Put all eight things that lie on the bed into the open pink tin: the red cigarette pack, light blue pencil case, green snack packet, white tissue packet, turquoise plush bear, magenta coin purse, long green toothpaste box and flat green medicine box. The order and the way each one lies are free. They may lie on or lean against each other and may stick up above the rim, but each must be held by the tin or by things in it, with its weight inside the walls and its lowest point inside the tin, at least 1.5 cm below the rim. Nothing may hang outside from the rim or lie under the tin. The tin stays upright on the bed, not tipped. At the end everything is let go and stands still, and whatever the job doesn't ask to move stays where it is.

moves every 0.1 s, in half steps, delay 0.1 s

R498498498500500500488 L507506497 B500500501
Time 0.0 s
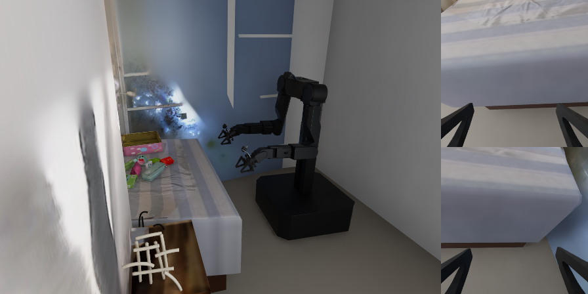C521 R495688769415552489479485597099e608665801 L523685637418550472476513596099e640665658

R497496495500498498488 L514514501
R497494493501496496493 L529528496
R495490493500494498500 L547544492
R490482490498492498500 L563558485499498494500
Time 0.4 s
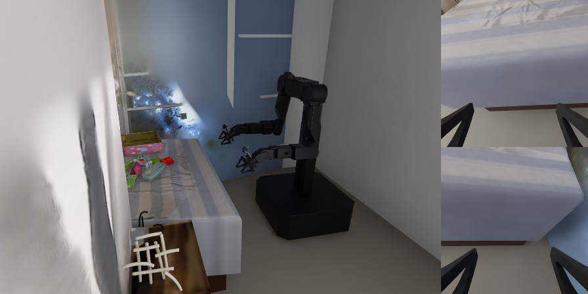C521 R495688768417554489478485596086e608665801 L525687637417548473476513596099e643665658

R486474491498492498500 L565560482499498494500
R483470492500494500500 L551548484
R486472491500494500500 L552550485499498494500
R488476487500492498500 L554552485
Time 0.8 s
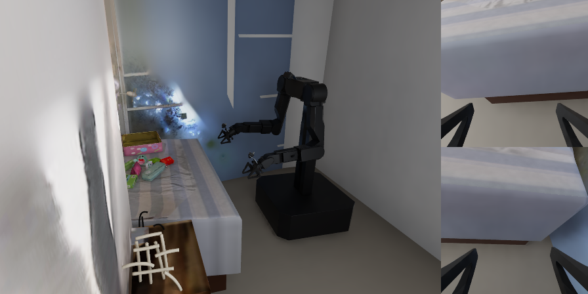C521 R494686767419556485474487596086e606664802 L535695635418550472476514596099e651665658

R487474487500490498500 L569564484
R488476491500492502500 L552550487501498494500
R488476491500494500500 L548546486499498494500
R490478488500490498500 L548544486
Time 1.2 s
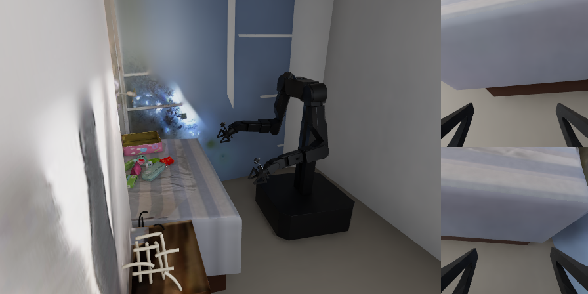C521 R493684766421558482469488594086e603664803 L544704633419551472476516596099e659664658

R485470484500488498500 L564556481
R485474493502494500500 L556552486502498492500
R486474491500492500500 L554550487500498492500
R489478483501488496500 L552546487
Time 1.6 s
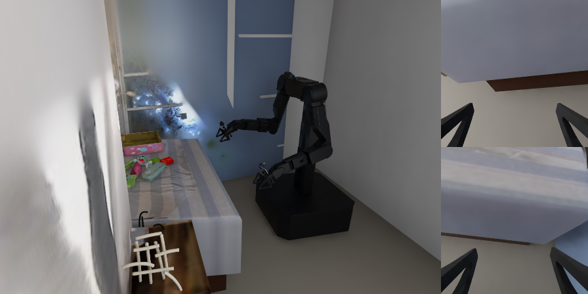C521 R492682764423560478464488593086e600663804 L552712632419551471477517596099e664663658

R483470484501488496500 L563558483499498494500
R486474491500492498500 L558552486500496490500
R488480489502492498500 L554548487499498494500
R489484485503488495500 L552544487
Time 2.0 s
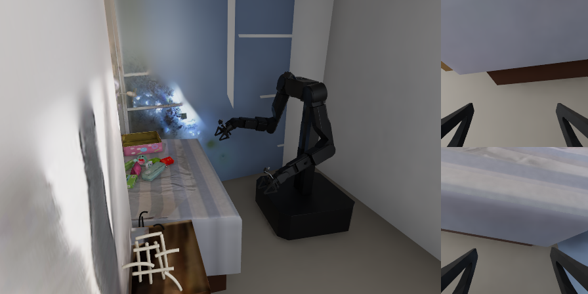C521 R490679762426562474459489590086e596661805 L560719630419552471477518596099e668662658

R482478482501486494500 L570560481499498494500
R481480492500492498500 L561552485500496490500
R487490493503492497500 L556548488500498492500
R490496488504488493500 L552546487
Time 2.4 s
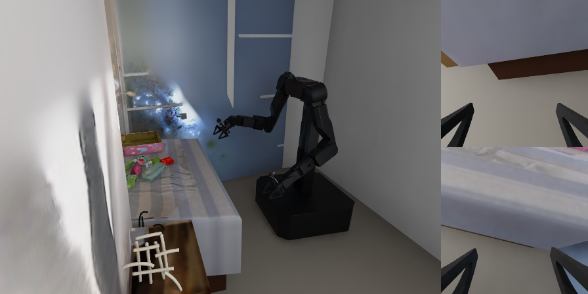C521 R488675759430564469452490587086e592659806 L568727628420552470477519595099e671661657

R483486484504486493500 L565558482497498493500
R483484492503492497500 L558550486498496489500
R485488493503492497500 L557548490500498492500
R488496487504488493500 L556548488
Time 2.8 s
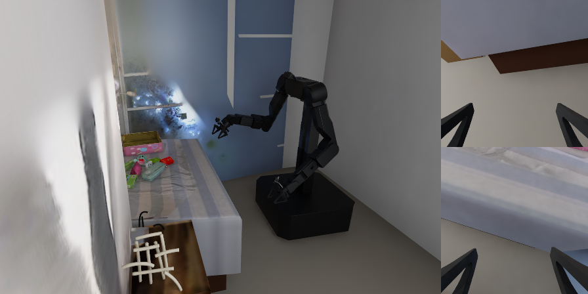C521 R486673757434566465447491584086e587658806 L576734627421553470477520595099e672660657

R481490486504486493500 L569562482497498493500
R483488492503492495500 L554548485498498491500
R487492493503494495500 L552546489500498492500
R488496487504490493500 L552546487497498495500
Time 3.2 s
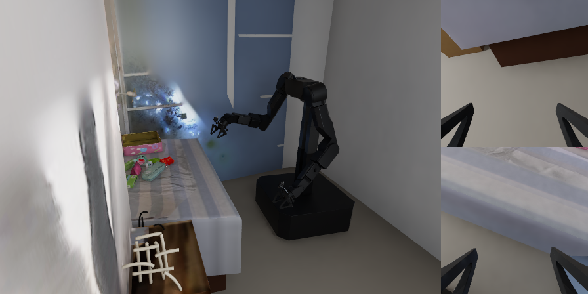C521 R484672754440570462440492580086e582655806 L585743625421553469477521595099e672660656

R483492484504486493500 L569564484498498491500
R483488492503492497500 L547546490499498494500
R485494495503492497500 L543544489497500493500
R490500490506488493500 L543546489
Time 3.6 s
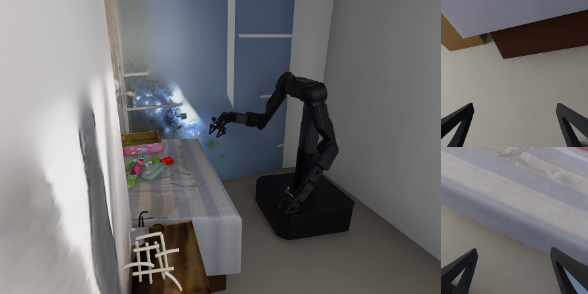C521 R482671751445572458435494576086e577652806 L594751624422554468477523594099e670660655

R483494486506488491500 L558562486500500492500
R483490492503492497500 L549548492500500490500
R485494493503492497500 L549550499500500490500
R490502490506490493500 L549552499
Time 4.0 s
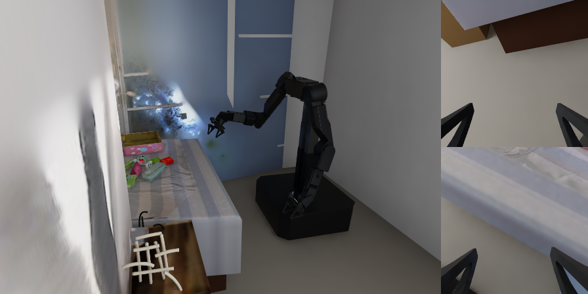C521 R480670749450575456430495571086e572649805 L601759621423554467477525594099e663661653

R481480484506488493500 L561552495500500490500
R484480488503492497500 L552540495501498488500
R488494497 L541532499500498490500e515516499
R502518500 L525526506499500494500e508516502
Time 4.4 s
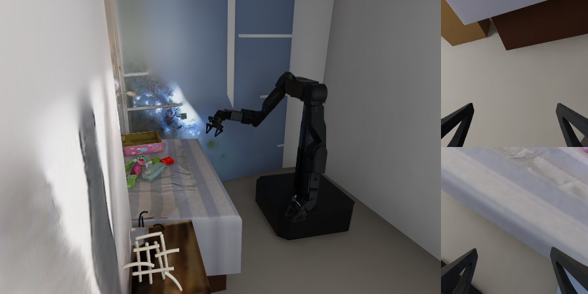C521 R478667746455577455426495567086e567646804 L605764620423553466477525594099e651662649

R502520500 L509518506
R495514495503494495500 L522520482505476503500e491516494
R495508495503494495500 L515520505
R493502496 L519528516501508496500
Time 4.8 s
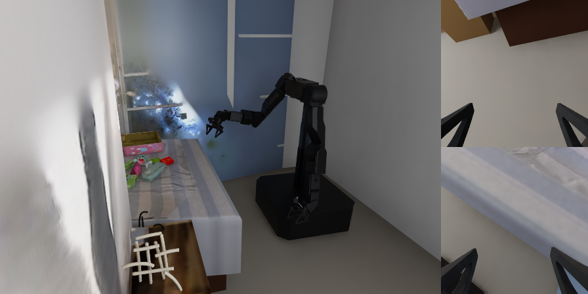C521 R478669746457578455424496565086e566647804 L609767619424554464475527593099e651664649

R497502497 L515526507
R492502490502494498500 L524522501
R492496490502494500500 L524522501
R490492492 L524524501
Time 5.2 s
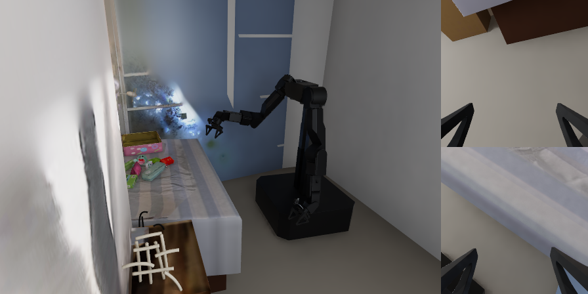C521 R477670745459579455423497564086e564649803 L611770620424555465477527593099e652667649

R499502496 L512524503
R494502489501492496500 L525522499499502496500
R492494488500492498500 L525522499
R489492495 L520522500
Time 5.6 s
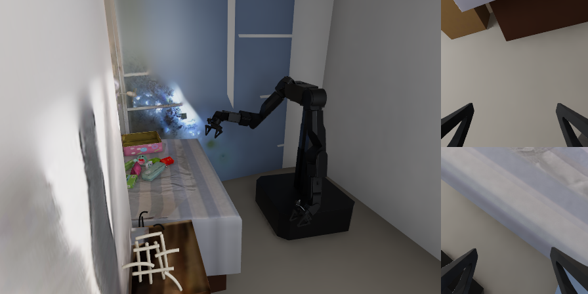C521 R477669744461580454421497562086e562650803 L614773620424556466477527594099e653669649

L510522500
R501504496 L506518501
R494498489502494498500 L523518499
R492494488e477492509 L523520497e511516496
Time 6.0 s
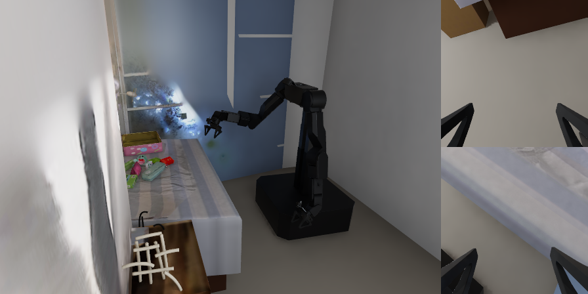C521 R476670744462581455421497561086e560651802 L617776620424556466478527594099e654672649

R490490490e479494512 L510518494e515518499
R497504503 L503520497
R493506505502496498500 L519520498498500500500
R493502494 L515520495
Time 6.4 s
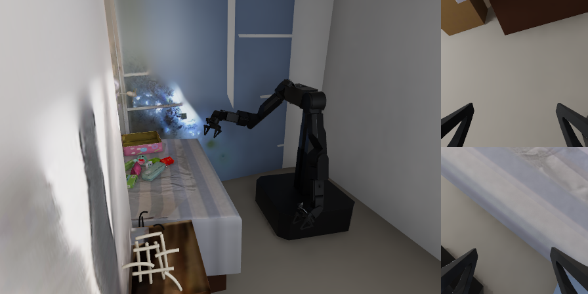C521 R476669742464581454419498559086e557650803 L619779620425557466479528594099e655674649

R491496496 L515522495
Re487502513 L505522495
R493502492502494498500e477492511 L518518492
R492502500506494499500 L517520496
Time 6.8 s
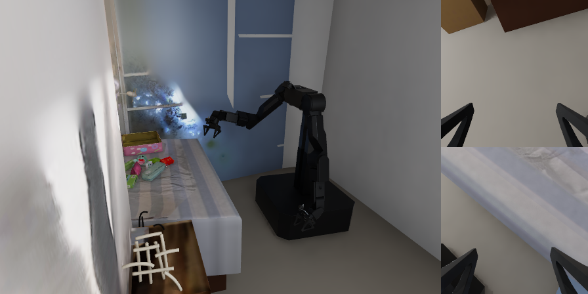C521 R475669741466581452418499557086e555651803 L621781619425557466479528594099e656677649

R489496502 L517522496
R498506502 L505522497
R500508502 L497520497
Re490492518 L498516498
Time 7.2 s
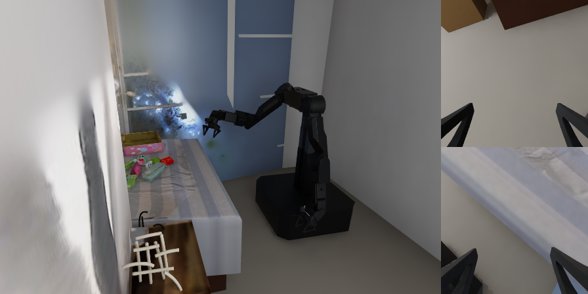C521 R474669741467582453417499556086e553650804 L623784619425557466479529594099e657679649

R491496494502496500500e478478516 L515514497498498500500e479514491
R489494504508496502500 L519518498e485514493
R490490500 L513522497
L504524499
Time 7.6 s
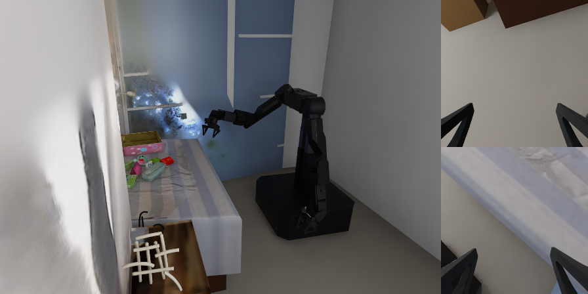C521 R473667740467582453416498555086e551649806 L625786619425557465479529593099e656682648

R495506495502496498500 L517522498
R495500493e481486512 L517522498
R493498496e480482516 L513522497
R495506511506498501500 L512524501
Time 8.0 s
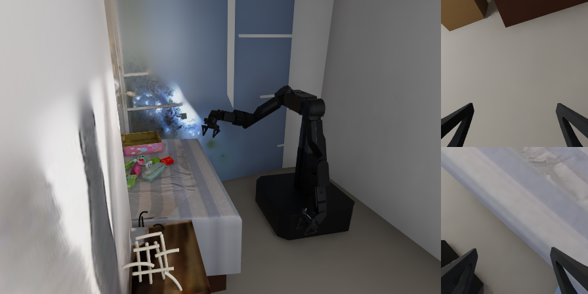C521 R473668738470582452415500553086e549649806 L626789618425556465479530593099e656684648

R498504510 L510524502
R493500494504496499500 L524522501498500498500
R493496492 L524522501
R493494496e483482511 L520524500
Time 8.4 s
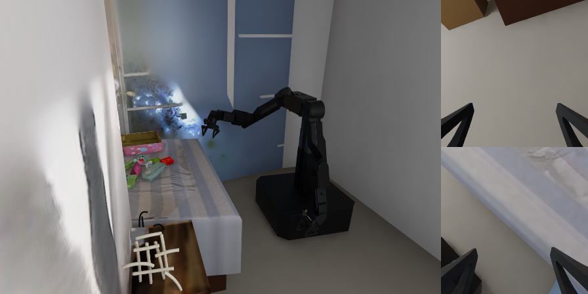C521 R472668739470584454415499553086e547648807 L627792618425556465479530593099e656687648

R499502494e488486516 L506524499
R498508510506498501500 L502520498
R493500505502496500500 L517518498e520516502
R495498497 L517518498
